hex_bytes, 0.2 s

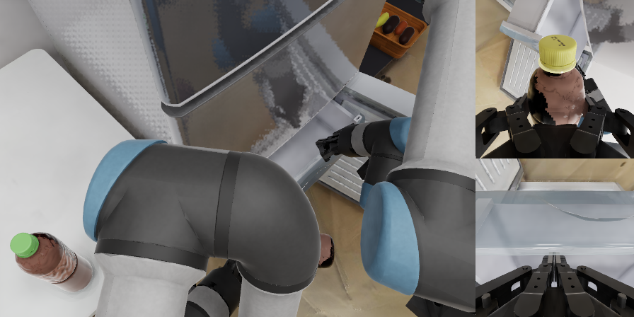R 218 909 513, -39 83 40, -72 0 -70, 1. L 41 786 208, 55 45 70, -5 -82 57, 61. Camera 757, 0 89 46, 100 0 0

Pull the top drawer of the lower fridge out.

87F8007B280586F802FFF800800800800800800BE7
